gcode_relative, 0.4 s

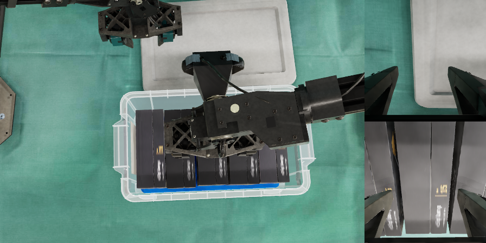R -67 -36 129, 0 -1 -100, 5 -100 1, 64. L 151 95 59, -1 0 -100, 9 -100 -1, 49. Camera -153 9 790, 18 1 -98, 1 -100 -1

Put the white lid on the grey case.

T1 G91 G1 X-0.1 Y-0.7 Z16.2 A0.0 B-0.1 C-0.1 S64.6
T2 G91 G1 X0.0 Y0.0 Z0.0 A0.0 B0.0 C0.0 S49.9
